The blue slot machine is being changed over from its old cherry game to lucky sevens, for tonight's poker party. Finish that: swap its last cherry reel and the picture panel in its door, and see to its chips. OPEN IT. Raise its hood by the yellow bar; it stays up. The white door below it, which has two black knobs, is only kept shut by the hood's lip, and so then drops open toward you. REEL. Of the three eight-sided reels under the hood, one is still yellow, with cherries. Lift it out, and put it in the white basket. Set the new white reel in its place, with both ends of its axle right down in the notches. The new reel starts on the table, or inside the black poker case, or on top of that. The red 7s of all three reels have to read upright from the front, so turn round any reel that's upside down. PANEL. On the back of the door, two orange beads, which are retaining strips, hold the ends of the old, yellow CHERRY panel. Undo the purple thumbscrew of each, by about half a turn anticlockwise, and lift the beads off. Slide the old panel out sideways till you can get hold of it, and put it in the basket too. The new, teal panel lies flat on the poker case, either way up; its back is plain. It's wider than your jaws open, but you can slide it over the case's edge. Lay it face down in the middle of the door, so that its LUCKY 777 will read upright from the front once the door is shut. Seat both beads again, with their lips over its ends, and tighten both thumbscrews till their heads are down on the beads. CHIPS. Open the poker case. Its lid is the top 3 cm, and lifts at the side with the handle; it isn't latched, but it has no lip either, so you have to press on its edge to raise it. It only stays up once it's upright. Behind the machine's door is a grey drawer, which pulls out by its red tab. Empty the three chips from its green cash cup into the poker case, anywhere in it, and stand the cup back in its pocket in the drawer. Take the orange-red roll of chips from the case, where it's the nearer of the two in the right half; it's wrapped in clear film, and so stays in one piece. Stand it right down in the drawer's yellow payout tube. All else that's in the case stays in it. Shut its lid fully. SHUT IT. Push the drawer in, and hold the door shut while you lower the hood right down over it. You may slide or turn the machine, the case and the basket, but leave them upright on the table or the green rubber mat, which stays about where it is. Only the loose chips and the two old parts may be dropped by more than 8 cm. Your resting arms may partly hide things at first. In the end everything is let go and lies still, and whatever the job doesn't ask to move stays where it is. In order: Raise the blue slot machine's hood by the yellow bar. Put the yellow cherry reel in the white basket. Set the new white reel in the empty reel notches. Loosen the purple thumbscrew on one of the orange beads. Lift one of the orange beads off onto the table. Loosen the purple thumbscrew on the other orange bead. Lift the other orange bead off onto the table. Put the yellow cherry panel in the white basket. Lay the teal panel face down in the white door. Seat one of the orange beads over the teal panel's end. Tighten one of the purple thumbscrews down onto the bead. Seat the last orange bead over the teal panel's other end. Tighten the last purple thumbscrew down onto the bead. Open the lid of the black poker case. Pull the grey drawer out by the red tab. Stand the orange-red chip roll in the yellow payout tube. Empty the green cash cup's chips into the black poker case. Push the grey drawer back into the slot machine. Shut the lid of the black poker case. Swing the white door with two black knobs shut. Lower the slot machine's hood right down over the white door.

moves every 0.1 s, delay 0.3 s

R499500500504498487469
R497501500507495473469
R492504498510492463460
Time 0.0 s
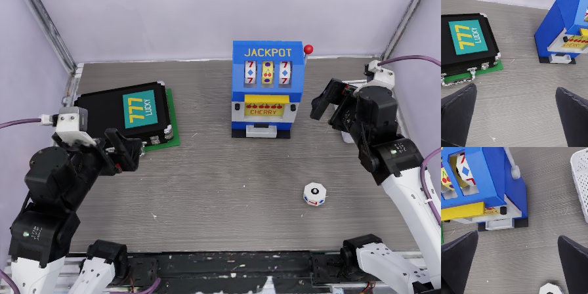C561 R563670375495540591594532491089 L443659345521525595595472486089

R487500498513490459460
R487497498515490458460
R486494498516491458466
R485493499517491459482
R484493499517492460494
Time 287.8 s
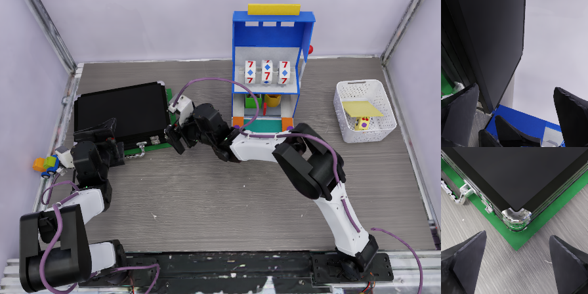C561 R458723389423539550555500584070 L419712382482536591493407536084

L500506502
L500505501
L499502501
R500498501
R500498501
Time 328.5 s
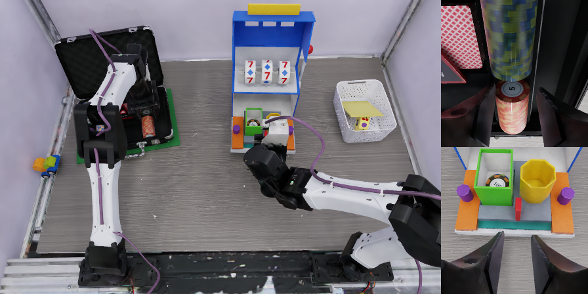C561 R526706368504535594600500496030 L435736410497598518598499520047

L498504490495500501500
L498504490495500501500
L498504490496499501500
L498504490496499501500
L498504491496499501500
L499504491496500501500
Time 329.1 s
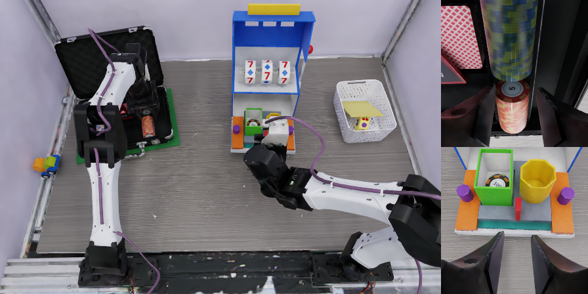C561 R526706368504535594600500496030 L435736410498598517598498520046

L499503491496500501500
L499503491496500501500
L499503491496499501500
L499503492496499501500
L499503492497500501500
L497502499
L500500500500500500500
L500500500500500500500
L500499496
L499498502503500501500
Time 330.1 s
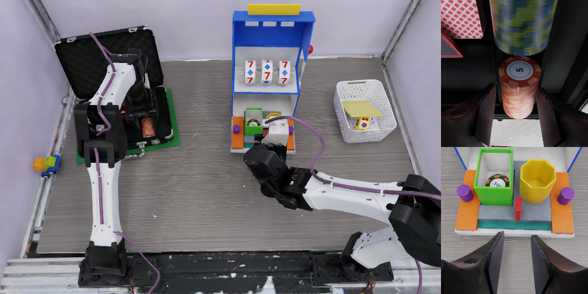C561 R526706368504535594600500496030 L435736401499600503598501521046

L498498508506501501500
L497498514507501502500
L497498516508501502500
L496498518509501503500
L496498518509501503500
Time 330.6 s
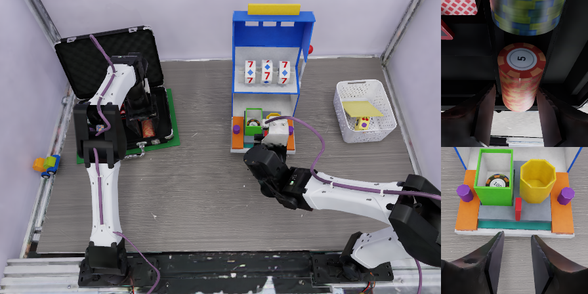C561 R526706368504535594600500496030 L436736396501600495598500522047

L496493516508501503500
L496488515508501503500
L496484518510501503500
L496481522512501503500
L496480528515502504500
L497480534519502504500
L497479538522502504500
L497478542525502504500
L498478542525502504500
L498478542524502503500
L498478542523501503500
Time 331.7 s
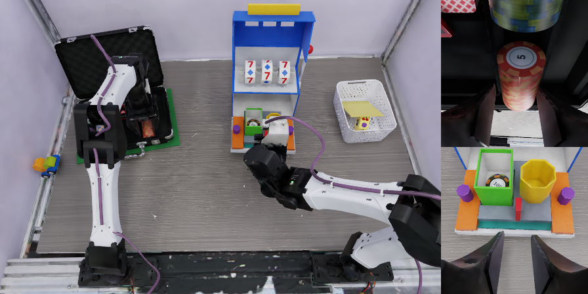C561 R526706368504535594600500496030 L436736395500600496598501521047

L498478541522501502500
L498478541522500502500
L498478541521500502500
L498478541521500502500
L499479539520500502500
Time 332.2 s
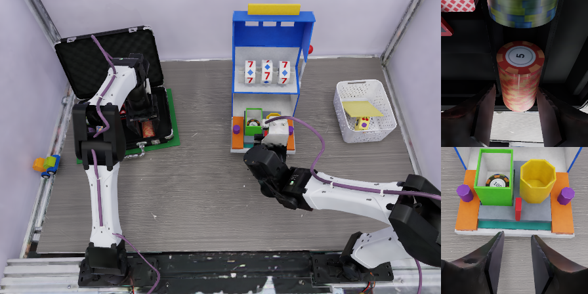C561 R526706368504535594600500496030 L436736396499600499598502520047

L499480535518500501500
L500483529515500500500
L503489522510500498500
L507497514506500496500
L510503506502501495500
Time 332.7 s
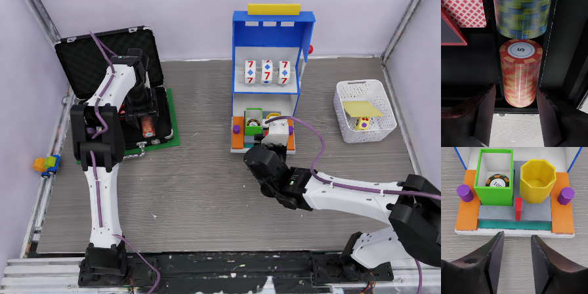C561 R526706368504535594600500496030 L434733401494599511598504519047

L510507500499501495500
L509507497497501496500
L508507495497501496500
L506507495497500497500
L504507495497500498500
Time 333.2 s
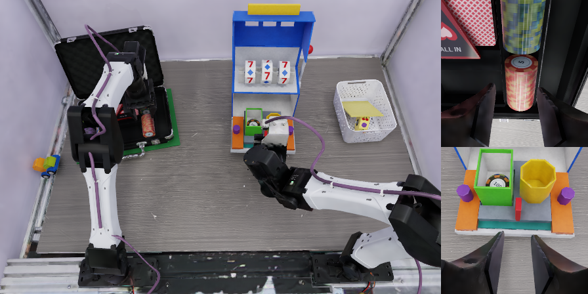C561 R526706368504535594600500496030 L433729407493598521598503520047

L502506495497500500500
L501506496497500500500
L500506496497500501500
L499506496
L499506496
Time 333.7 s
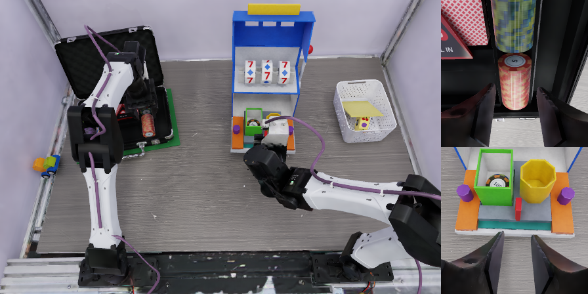C561 R526706368504535594600500496030 L435730407496598521598500519047

L498504498
L498502499
hold
hold
L500500499499499500500
L501502495496499499500
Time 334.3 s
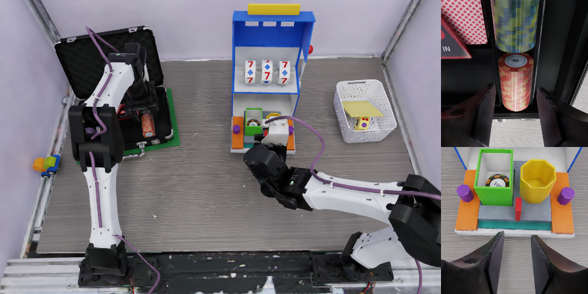C561 R526706368504535594600500496030 L435731406496598518598500519047

L502502494495499498500
L502501496496499498500
L502498498
L502496500
L502495502
L502495503
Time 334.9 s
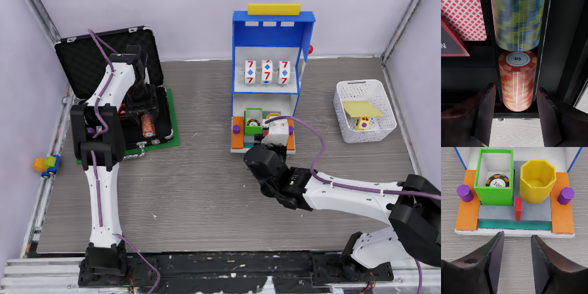C561 R526706368504535594600500496030 L435733404496599513598502520047

L503495503
L502496503
L502498501
L501498501
hold
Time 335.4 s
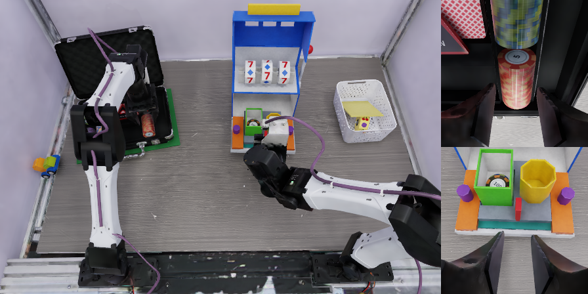C561 R526706368504535594600500496030 L435732404497599513598501520047

hold
hold
hold
hold
L498501505501500501500
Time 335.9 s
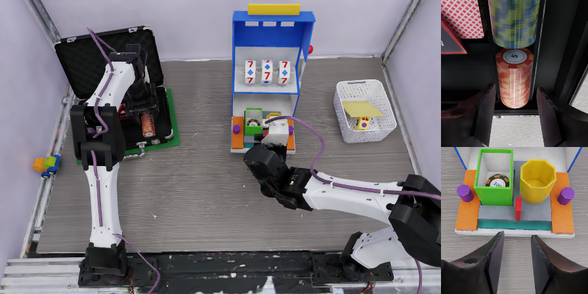C561 R526706368504535594600500496030 L435732404497599513598500520047

L496502510502500501500
L495505514
L494509514502500501500
L494513509
L494513505
L494512503
L495513502
L495512502
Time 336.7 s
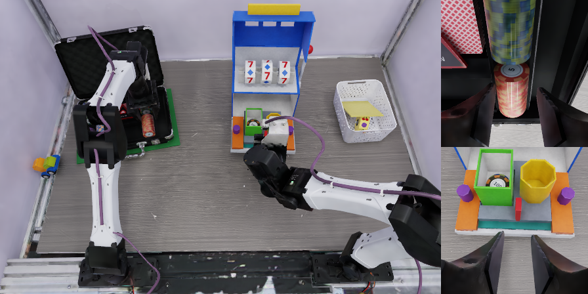C561 R526706368504535594600500496030 L435733408497599515598499520047

L495511500
L495508500
L495506501
L495506500
L495506499
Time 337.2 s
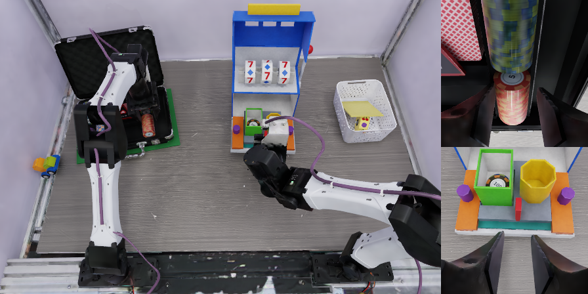C561 R526706368504535594600500496030 L435735409497599515598499520047

L495506499
L496503499
L496503499
L496503499
L496503499
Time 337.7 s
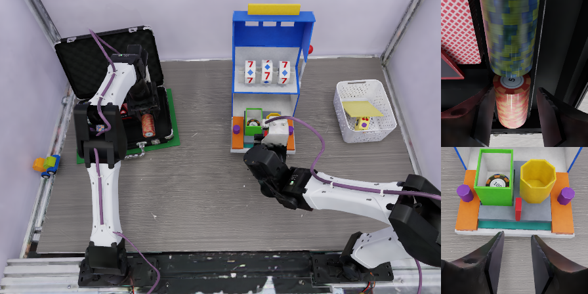C561 R526706368504535594600500496030 L435736409498599516598499521047

L497503499
L497503499
L497503499
L497503499
L497503499
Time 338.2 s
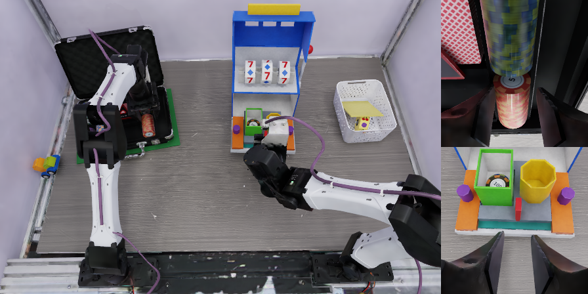C561 R526706368504535594600500496030 L435736409498599517598499520046

L497503499
L497502499
L497503499499500501460
L497503499499500501460
L499503500499499500463
L500503500499499501462
L500502500499499501462
R514501492495495497500 L501495496498499501490
R527503483490491493500 L501488492497499501490
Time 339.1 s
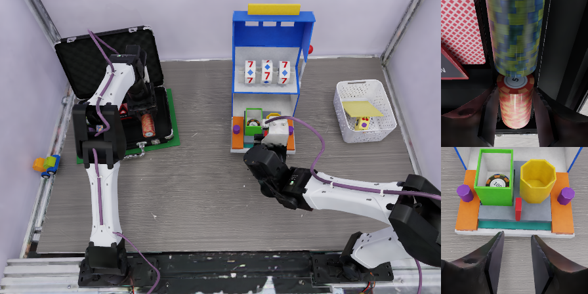C561 R526706368504535594600500496030 L434736409498599516598499520039

R548497471486485492500 L502480491497500501490
R565496461482483490500 L502472490497499501490
R570497455481479490500 L504462486
R565500451480476490500 L506454483
R558505449480472491500 L508447484502500501490
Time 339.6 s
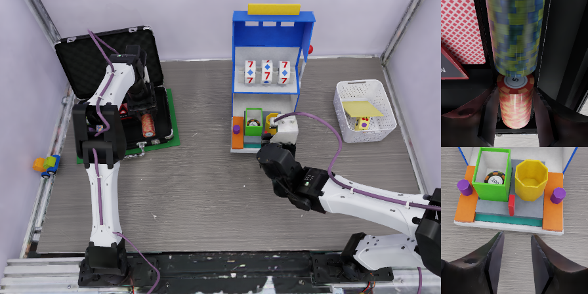C561 R533700365496539592600500504030 L434736408498599516598499520039

R551504449480469492500 L509437485506500501490
R546493454484471495500 L515427491516503502490
R540482460489472498500 L524421494525506503490
R533483466492477500500 L541422491533511504490
R527485472494481501500 L554425493540516505490
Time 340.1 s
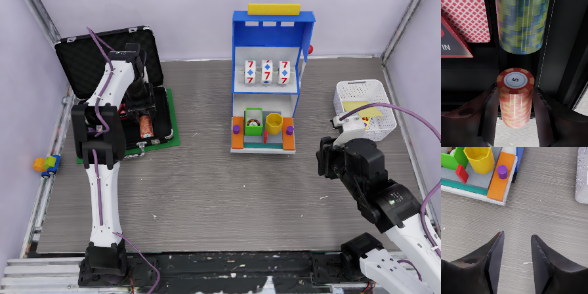C561 R563689353484549586598499519030 L434731405495599512598502520039

R518492481494486502500 L561428497546518505490
R514495488495492503500 L561429499548519505490
R501498492497493504500 L559428502550518504490
R493498494499494504500 L557426503551517504490
R489499495500494504500 L557423502551515502490
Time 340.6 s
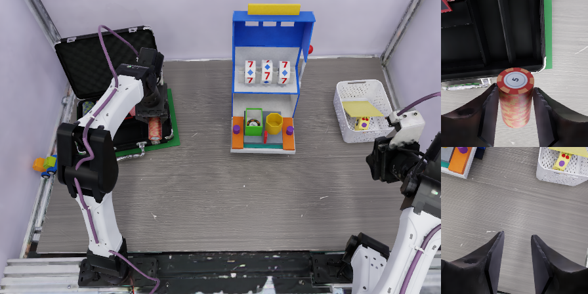C561 R586681345485557581598496521030 L448715394493591540600506504039

R490499496500495504500 L558420500552514500490
R492499497500496504500 L561415497552511493490
R493499498500497504500 L563411493552508487490
R494499498500498504500 L566404489551505479490
R496500499500499503500 L568398485551503472490
